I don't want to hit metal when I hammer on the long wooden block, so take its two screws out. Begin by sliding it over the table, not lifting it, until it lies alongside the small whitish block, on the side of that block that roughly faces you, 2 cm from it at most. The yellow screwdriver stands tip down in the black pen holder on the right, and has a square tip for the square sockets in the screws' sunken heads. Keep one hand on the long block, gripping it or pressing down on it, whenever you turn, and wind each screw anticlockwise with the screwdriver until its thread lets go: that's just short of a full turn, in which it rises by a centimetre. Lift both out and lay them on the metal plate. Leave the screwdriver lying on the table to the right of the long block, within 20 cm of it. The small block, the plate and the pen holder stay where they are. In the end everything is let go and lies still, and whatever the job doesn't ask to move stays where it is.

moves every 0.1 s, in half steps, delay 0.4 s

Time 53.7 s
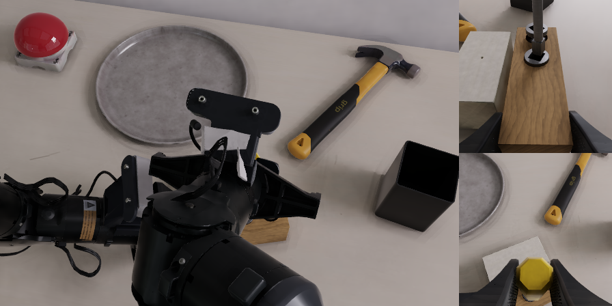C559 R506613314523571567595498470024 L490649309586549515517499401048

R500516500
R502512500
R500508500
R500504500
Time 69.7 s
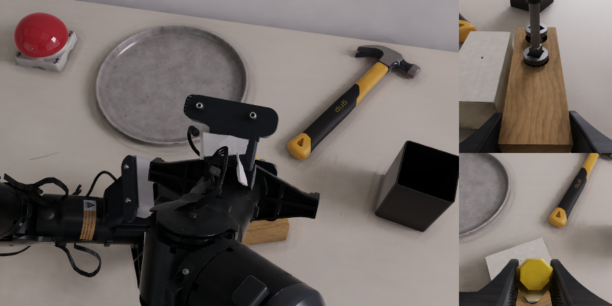C559 R505614315520569569596498474024 L490649309586549515517499401048

R490500502500442500490
R490500502500420500490
R488500500500406500490
R487504496498414500490
R490498500502432500490
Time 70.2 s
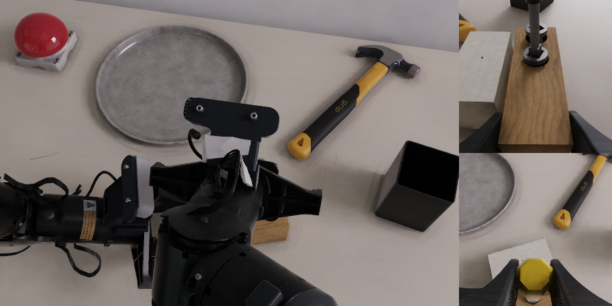C559 R505614315510570571599498487024 L490649309586549515517499401048

R493504495500448498490
R493504493500454500490
R491502496502464502490
R495506495500460500490
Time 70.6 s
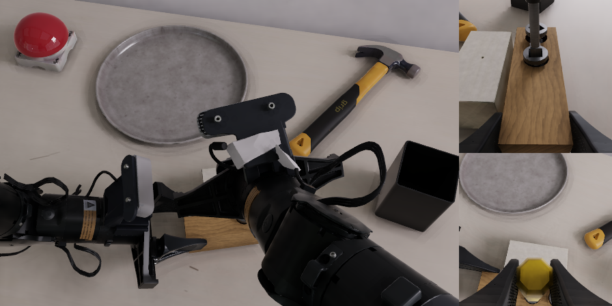C559 R504614315474571566593500537024 L490649309586549515518499402048

R493502493500458502490
R488500492500434502490
R486500491500416502490
R484498489500400502490
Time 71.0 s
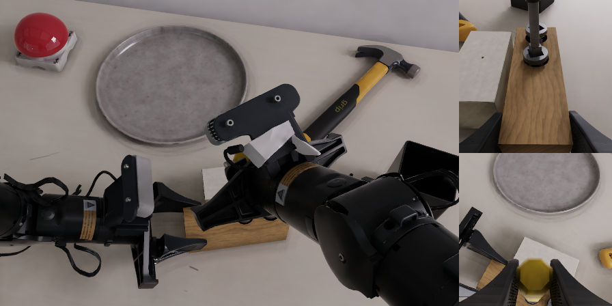C559 R503614315461571559584500554024 L490649309586549515518499402048

R483498485500396502490
R485498485501412504490
R489500486501430504490
R490492490501460504490
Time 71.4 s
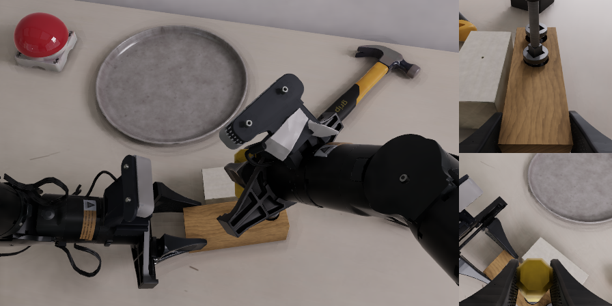C559 R502613314438570534551503586024 L490649309586549515517499402048

R488486492500482502490
R489472496500502502490
R488458500500512502490
R490452502503514504490
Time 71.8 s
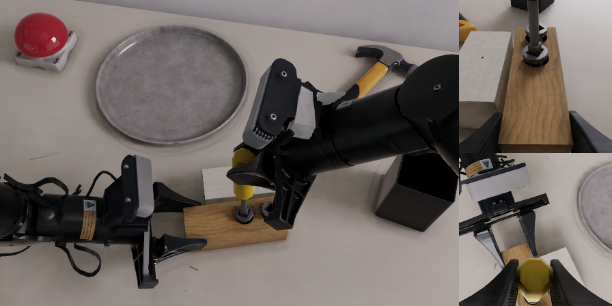C559 R502613313429570512520503598024 L490649309586549515517499402048

R492448500503514506490
R494456503505532505490
R497466505505552503490
R500474508505578503490
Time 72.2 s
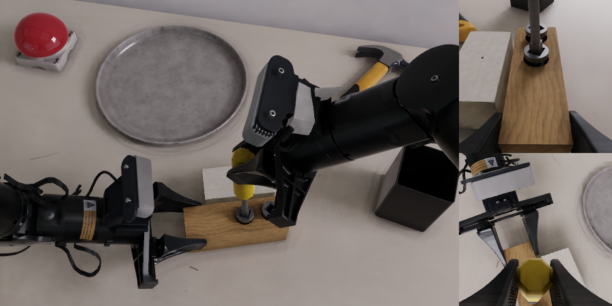C559 R502611313431571514524504597024 L490649309586549515517499401048

R504478511505596505490
R509480515505596503490
R507474515507574507490
R509476513505562505490
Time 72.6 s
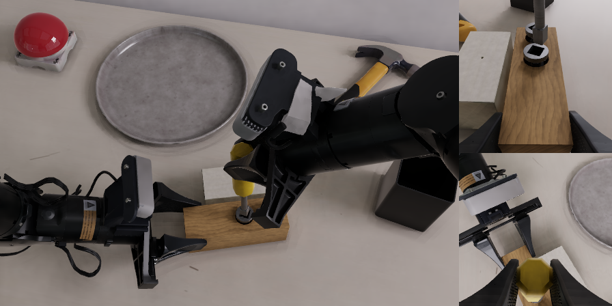C559 R502609313438572530546503589024 L490649309586549515517499401048

R507472513509556506490
R506476509505560507490
R504470509510556508490
R506472509509568506490
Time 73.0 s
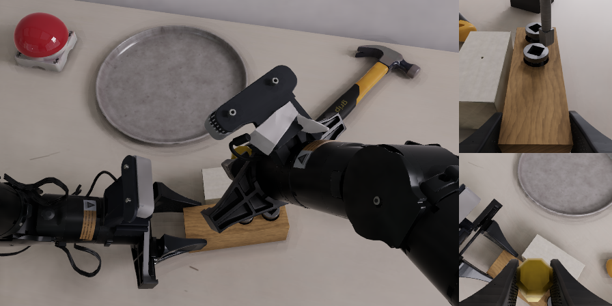C559 R503610314462574556583500556024 L490649309586549515517499401048

R506474509507556505490
R510478508507572505490
R514482508507586503490
R515484505505586503490
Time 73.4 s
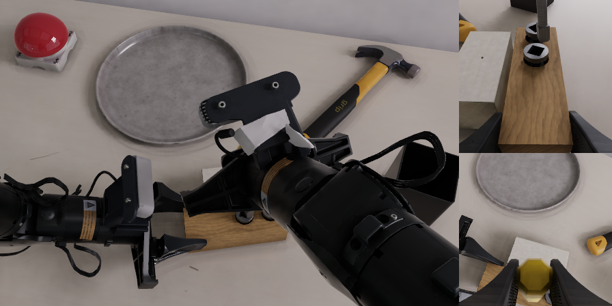C559 R504608314484572567597498526024 L490649309586549515517499401048

R515484501505576503490
R512494498502544502490
R505504495502520502490
R501508494
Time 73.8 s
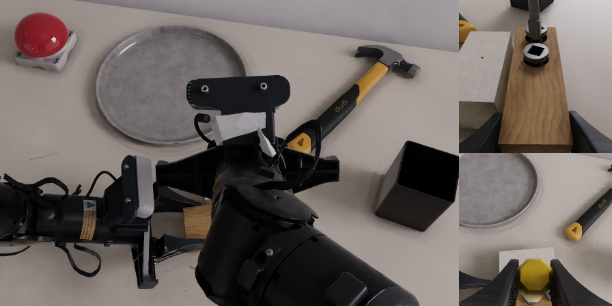C559 R505607316513570570599498483024 L490649309586549515517499401048

R497508494502500500490
R497506494
R497502496
hold
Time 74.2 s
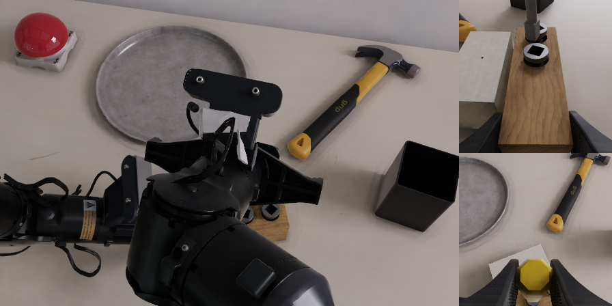C559 R506608316522570568596499470024 L490649309586549515517499401048

R496496499
R496494499
R496494499
R496496501
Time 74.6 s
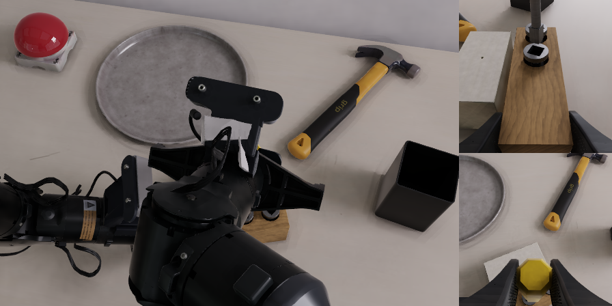C559 R506609315523570568595498470024 L490649309586549515517499401048

R498496500
R498496500
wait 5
R500500500
R498504498
R498506498
R498508498
R500510498
R502512498
R502514498
